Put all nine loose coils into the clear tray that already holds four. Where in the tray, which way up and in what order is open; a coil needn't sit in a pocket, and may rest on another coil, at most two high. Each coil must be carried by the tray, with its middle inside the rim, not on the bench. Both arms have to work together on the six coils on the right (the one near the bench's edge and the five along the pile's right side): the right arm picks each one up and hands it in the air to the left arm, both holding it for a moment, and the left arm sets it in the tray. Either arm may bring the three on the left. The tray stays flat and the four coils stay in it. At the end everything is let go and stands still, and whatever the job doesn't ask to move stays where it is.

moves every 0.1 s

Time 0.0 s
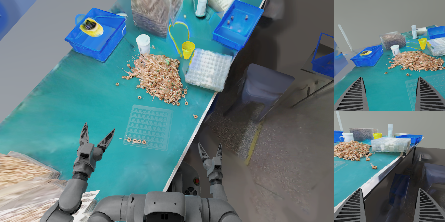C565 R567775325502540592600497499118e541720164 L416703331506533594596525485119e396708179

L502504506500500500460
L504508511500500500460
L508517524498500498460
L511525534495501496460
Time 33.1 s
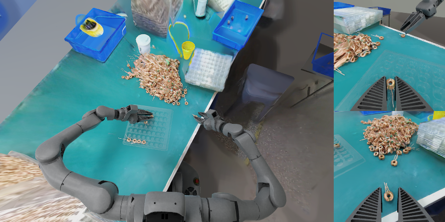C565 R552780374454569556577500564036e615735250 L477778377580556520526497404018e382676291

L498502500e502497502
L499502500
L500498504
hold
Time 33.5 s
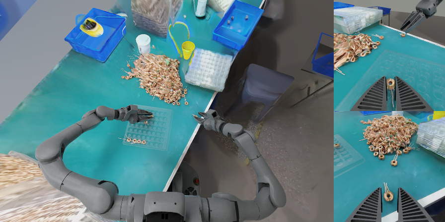C565 R552780374454569556577500564036e615735250 L477778377580557521526498404018e382676292

L499502500
hold
hold
hold
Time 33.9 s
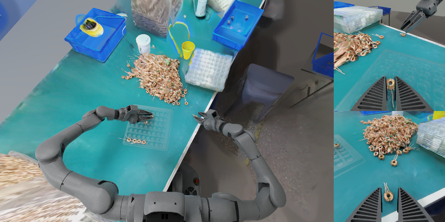C565 R552780374454569556577500564036e615735250 L477778377580557521526498404018e382676292

hold
R499502500 L500500500500500500520
R499503499 L500500500500500500520
R499504499 L500500500500500500516
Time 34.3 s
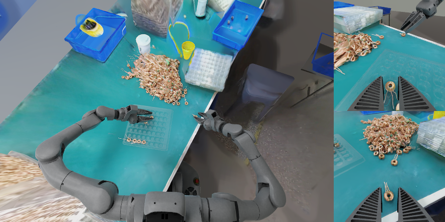C565 R551781374454569556577500563036e615735250 L477778377580557521526498404035e382675292

R499504499
R498504498 L500499500
R499505498 L500498500
R498505498
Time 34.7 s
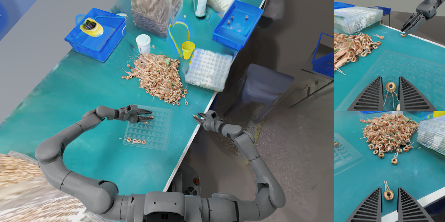C565 R551782373454568556577500563036e614736249 L477778377580557521527498404037e382675292

R498505498 L500499499
R498504499 L500498498e502494502
R498504500 L500497498e502493501
R499503500 L501491502
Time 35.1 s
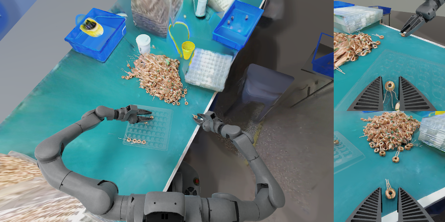C565 R551784373454569556577500564036e614736249 L477778377579557520527497404037e383674292

R499501502 L501493501
R499501502 L501496499
R500500502 L500497498
R500500501 L500498498
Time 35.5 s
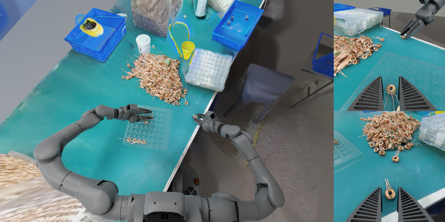C565 R551785374454569556577500563036e614737249 L477775377580557521527499404037e382673291

L500498498
R499501500 L500498497
L500497497e502493501
R499501501 L500497497e503492502
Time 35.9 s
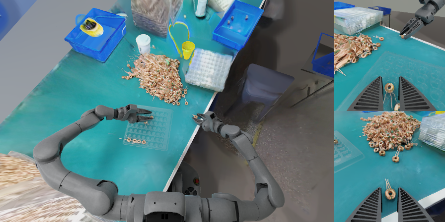C565 R550785374454568556577500564036e614737249 L477775376579557520527497404037e383672291

R500502501 L501492502
R500500500 L500500500
R500500500 L500500500
hold
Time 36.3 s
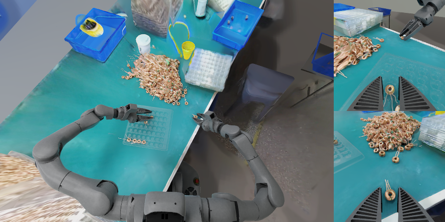C565 R550785374453568556577500564036e614737249 L477774377580557521527498404037e383671291

hold
hold
hold
hold
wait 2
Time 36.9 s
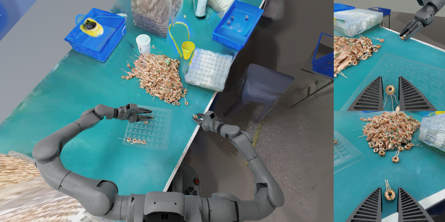C565 R550785374454568556577500563036e614737249 L477773377580557521527498404037e383670291

R500499500500500500492 L500500500500500500513
R500497500500500500492 L500500500500500500513
R500497500500500500484 L500500500500500500507
R500497500501500500484
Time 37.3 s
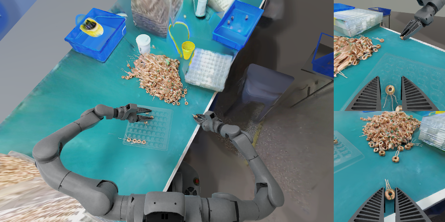C565 R550785374454569556577500563020e614737249 L477773377580557521527498404048e383670291

R500497500501500500486 L501495500
R499498500500500500488 L502489500
R499497501501500500492 L514480502501498497500
R499498501501500500492 L524474504502497494500
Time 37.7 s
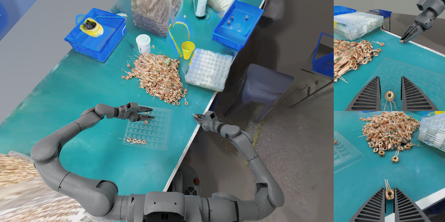C565 R550785374454569556577500563018e614737249 L480768377581555522528498404048e383669291

R498493500500500500492 L537476507504495491500
R498485501 L546479509505493488500e505503508
R492474503498502505490 L551487506505493488500e509507516
R485468505495504509490 L550492507505494489500
